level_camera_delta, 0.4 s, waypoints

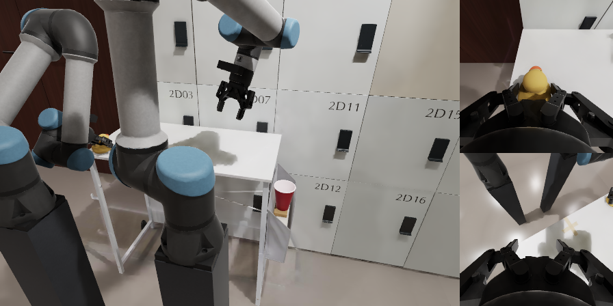R -5 350 911, -32 92 -25, -72 -6 69, 85. L -549 551 1075, 18 70 69, 97 0 -25, 70. Camera 576, 0 48 87, 100 1 0

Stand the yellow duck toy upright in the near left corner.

R500500499500500500501 L500483499500500500515
